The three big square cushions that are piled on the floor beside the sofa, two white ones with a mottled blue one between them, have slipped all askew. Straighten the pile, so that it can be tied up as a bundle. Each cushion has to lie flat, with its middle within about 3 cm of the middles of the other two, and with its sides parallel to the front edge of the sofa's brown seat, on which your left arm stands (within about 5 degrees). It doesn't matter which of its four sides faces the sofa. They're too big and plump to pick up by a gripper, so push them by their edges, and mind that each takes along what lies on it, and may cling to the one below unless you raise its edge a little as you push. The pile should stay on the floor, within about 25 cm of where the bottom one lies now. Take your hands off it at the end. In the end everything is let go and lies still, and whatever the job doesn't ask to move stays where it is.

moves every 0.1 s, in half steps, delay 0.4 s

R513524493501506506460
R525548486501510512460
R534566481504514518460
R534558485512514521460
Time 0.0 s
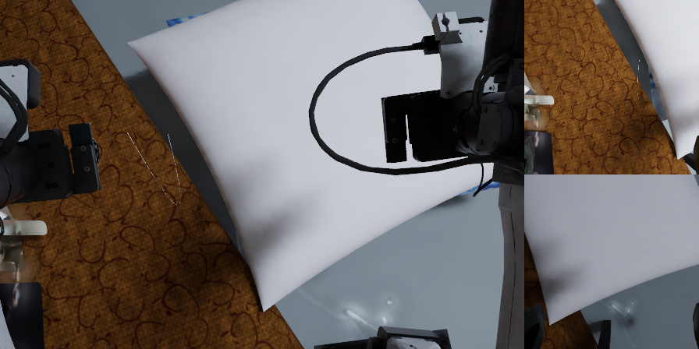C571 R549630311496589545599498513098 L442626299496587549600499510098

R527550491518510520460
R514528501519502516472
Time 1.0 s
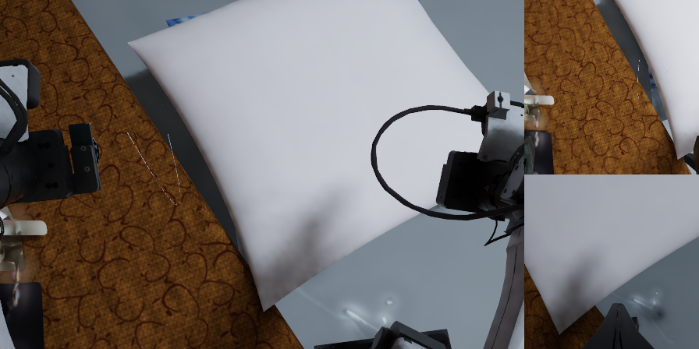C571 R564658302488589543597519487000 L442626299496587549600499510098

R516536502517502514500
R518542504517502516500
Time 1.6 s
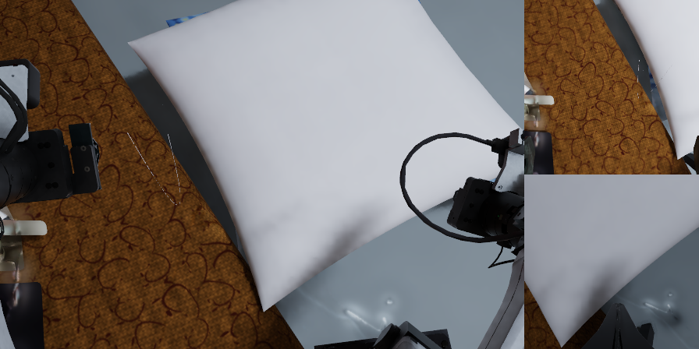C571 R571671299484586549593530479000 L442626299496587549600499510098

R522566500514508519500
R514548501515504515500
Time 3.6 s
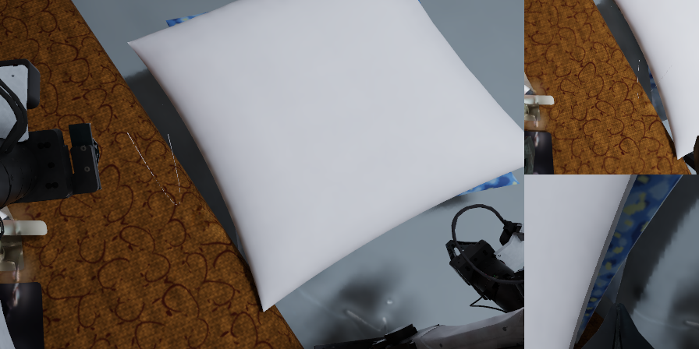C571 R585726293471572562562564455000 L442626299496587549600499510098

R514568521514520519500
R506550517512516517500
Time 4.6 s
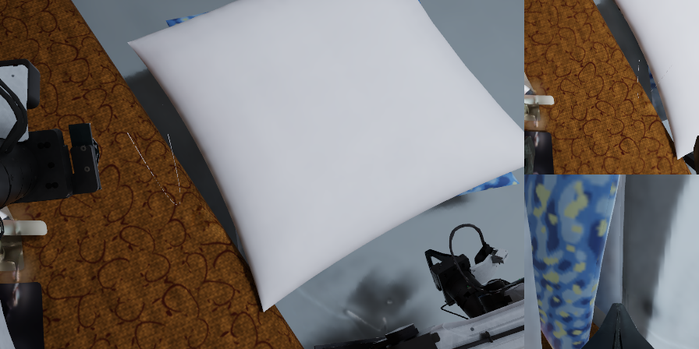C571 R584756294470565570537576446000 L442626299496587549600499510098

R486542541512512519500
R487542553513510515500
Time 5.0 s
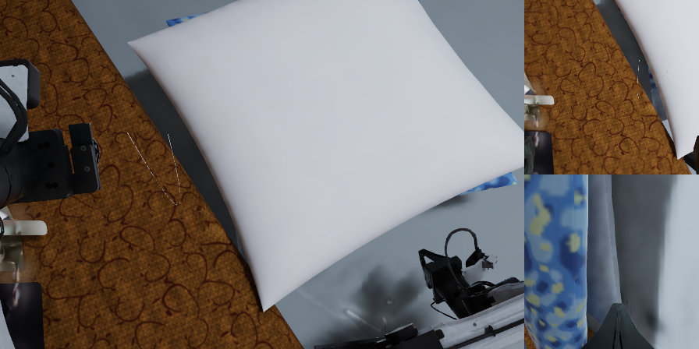C571 R584768297472562573526579444000 L442626299496587549600499510098

R485524555509506511500
R483516569509506507500
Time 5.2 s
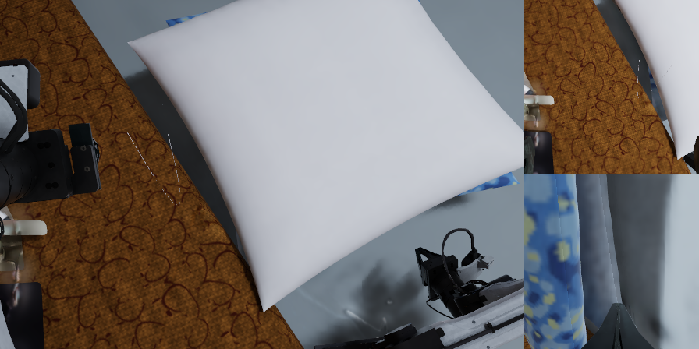C571 R584772300473560575523580444000 L442626299496587549600499510098

R474526582507504507500
R478520562503504506500
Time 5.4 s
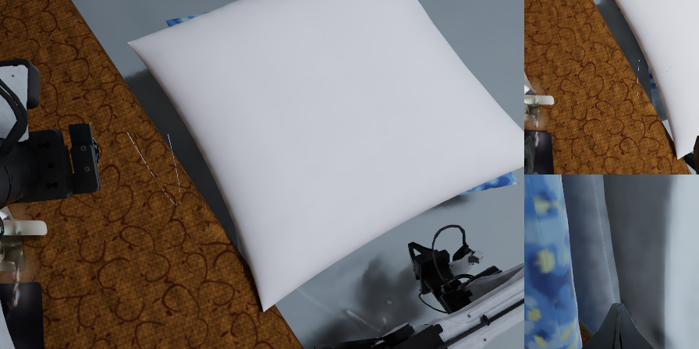C571 R582777304472559575521581445000 L442626299496587549600499510098

R488508557502506504500
R494500558502508502500
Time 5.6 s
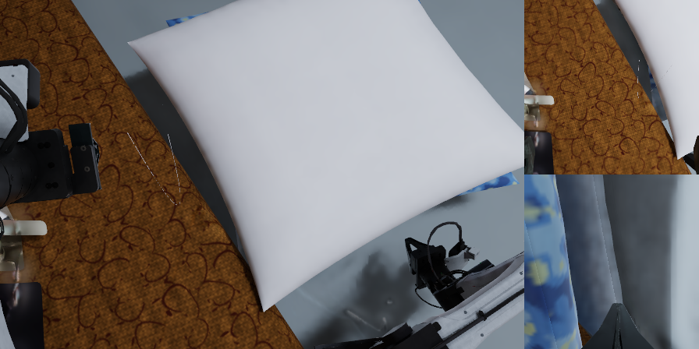C571 R581778308472557577519582446000 L442626299496587549600499510098

R490498559502506502500
R484494559
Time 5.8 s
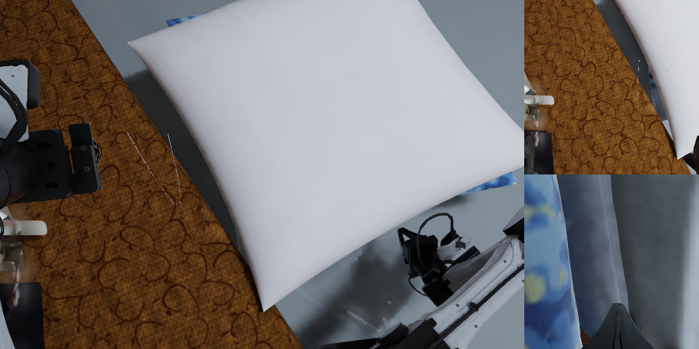C571 R577781315469556577520583447000 L442626299496587549600499510098

R493478552
R504460547500506502500
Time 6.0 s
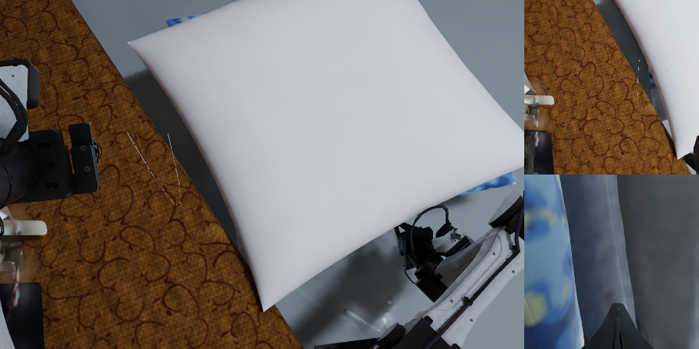C571 R577780318471556577518583446000 L442626299496587549600499510098

R516432558
R525406575504504496500
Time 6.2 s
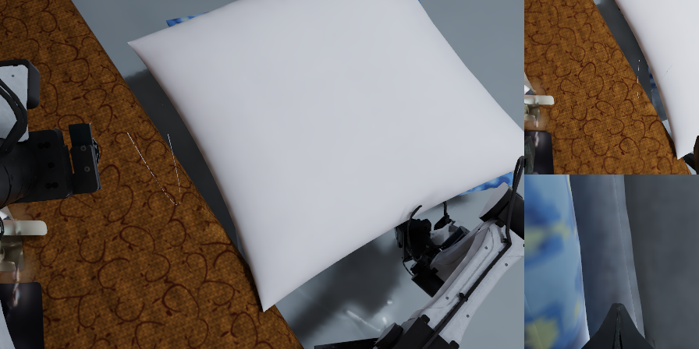C571 R575780323470556577518583447000 L442626299496587549600499510098

R522418566508502497500
R521422570518496498500
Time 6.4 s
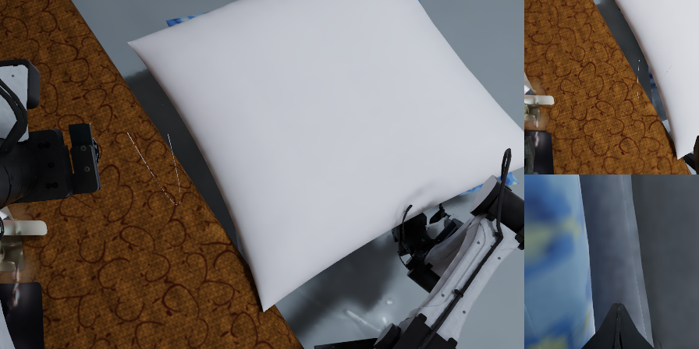C571 R574780325470557577516582445000 L442626299496587549600499510098

R517426570526492497500
R515424570530490497500
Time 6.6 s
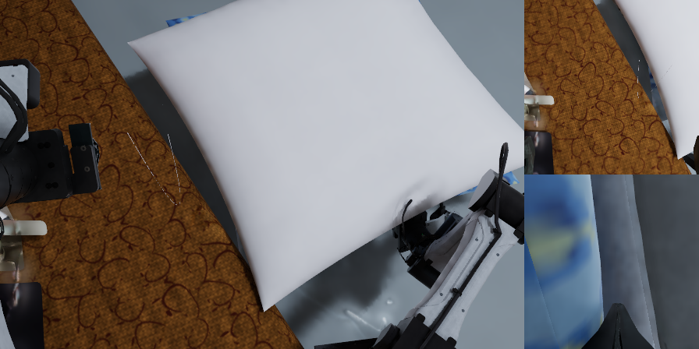C571 R574778325472562573515578439000 L442626299496587549600499510098

R515424570531490495500
R515424570531488495500
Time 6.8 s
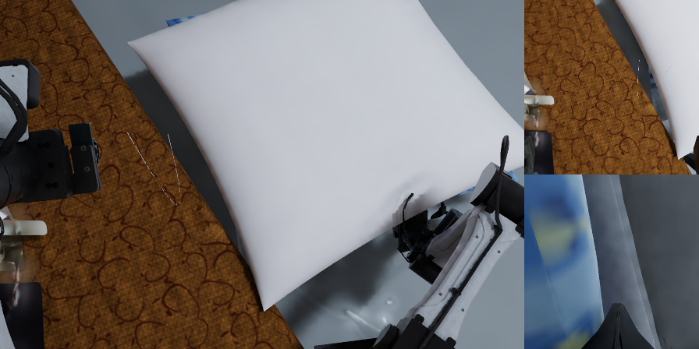C571 R575778325474566571513575435000 L442626299496587549600499510098

R514426568531488495500
R508432561530488497500
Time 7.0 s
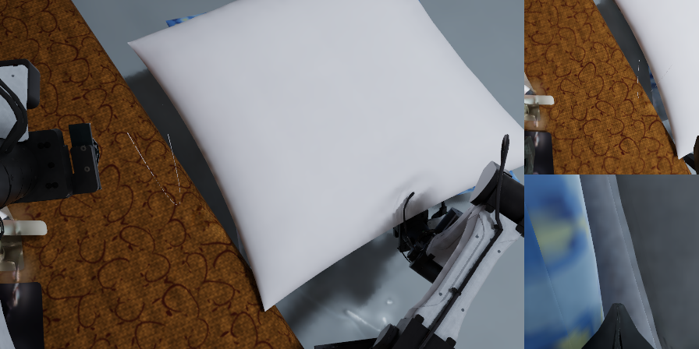C571 R575778325474566571512575435000 L442626299496587549600499510098

R501442552528488499500
R496448546526486499500
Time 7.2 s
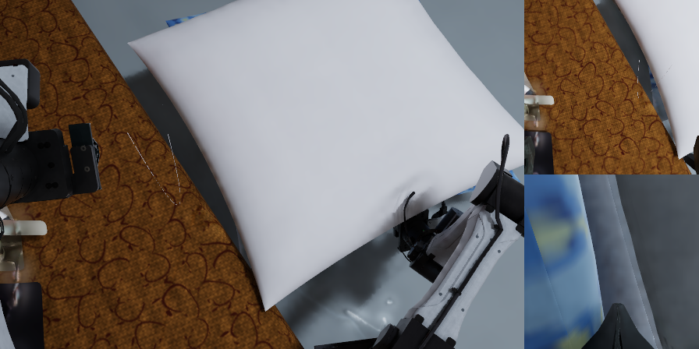C571 R576777326475566571512575435000 L442626299496587549600499510098

R496448546526486499500
R499448554526484499500 L503522512502504500460
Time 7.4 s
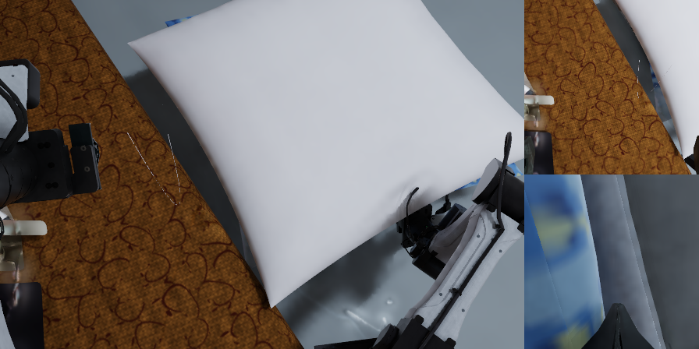C571 R577775328476565572513576436000 L442626299496587549600499510098

R500448560526484499500 L505546527506508499460
R502446566526482499500 L508566539508514499460
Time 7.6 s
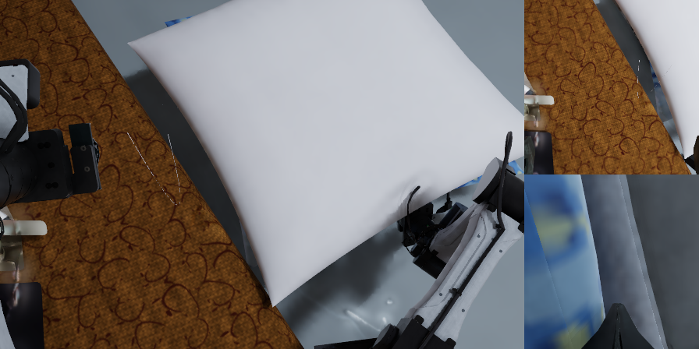C571 R577775328476565572512576436000 L442626299496587549600499510098

R503446573526480499500 L511560549518518500460
R503448575524480500500 L514546558526520501460
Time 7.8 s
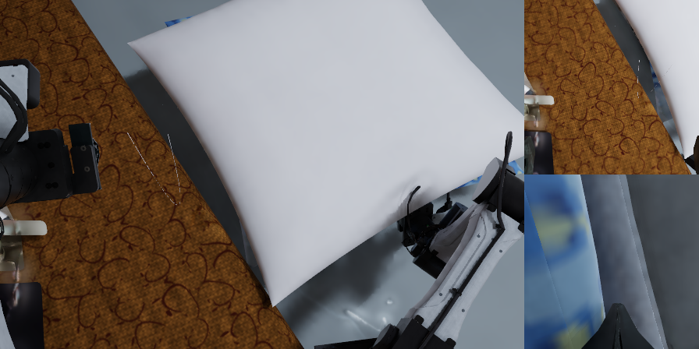C571 R577775328476565572512576436000 L442627299496587549600499510078

R501448572524480500500 L518542562528522499472
R497450570522478502500 L522540566530522499487
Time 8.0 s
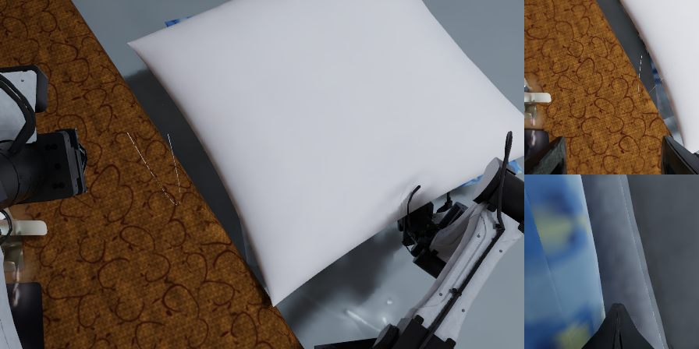C571 R578775329476565572513576436000 L441636300498589545600498509048

R494452566522478502500 L522542566528524499500
R491452567522476502500 L524544567528524499500
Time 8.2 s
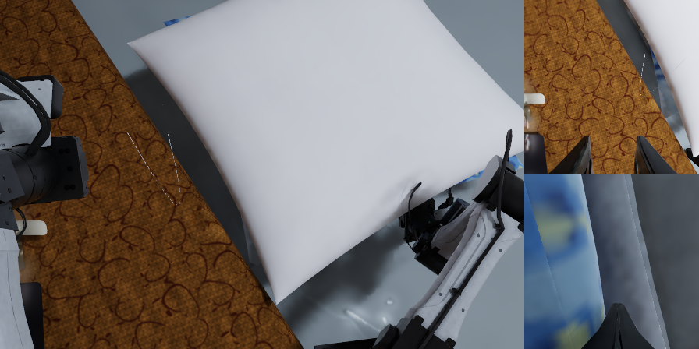C571 R579775331476564573513576437000 L441643302500589546600497506012

R489450567522476502500 L521544568528524499500
R489450569524474502500 L521550570526524499500
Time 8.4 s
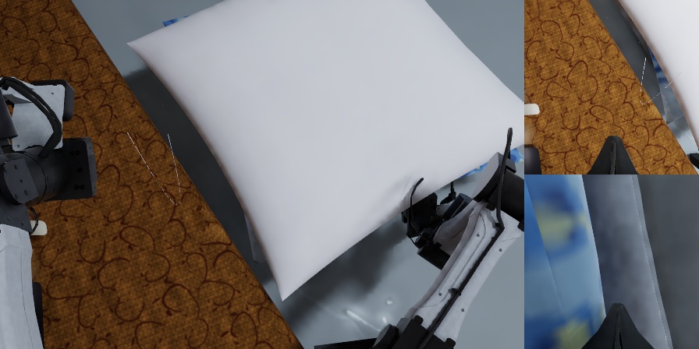C571 R580774333476564573514577437000 L442649306502588548600497503000

R489448571524474500500 L521556570524524496500
R491446571524474500500 L523560571522524496500
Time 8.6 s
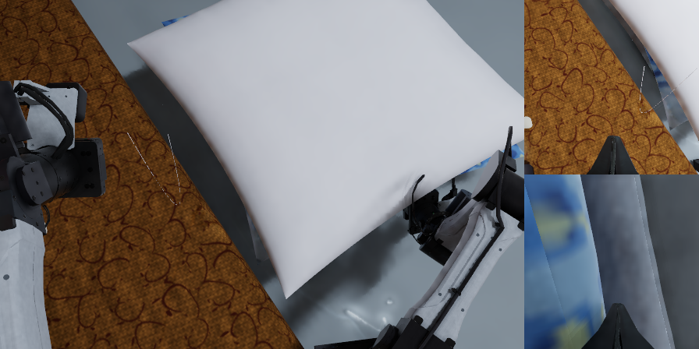C571 R581774335475564572514576437000 L443654309504586551600496498000

R489446571524474500500 L523558571524524496500
R487444571524472502500 L525556571524526496500
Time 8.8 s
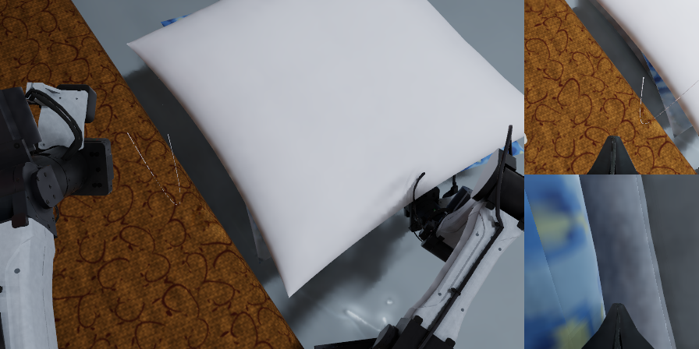C571 R581775337474565572514576437000 L444660312506584554600496494000

R487444573524472502500 L523556571524526496500
R487442573524472502500 L525554569524526496500
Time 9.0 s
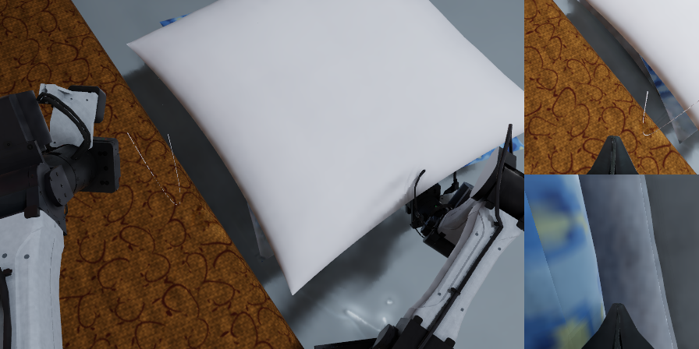C571 R582775339474565572515576437000 L444666316509583556599495490000

R485442573526472503500 L526556567524526496500
R485440573526472503500 L528558565524526496500
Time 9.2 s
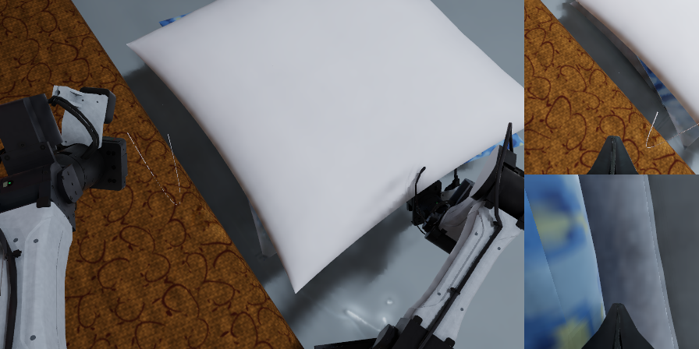C571 R583775340473565571515576437000 L445673320512581557599495486000

R485440573526472503500 L528558563524524496500
R483440575526472503500 L530558561524524496500
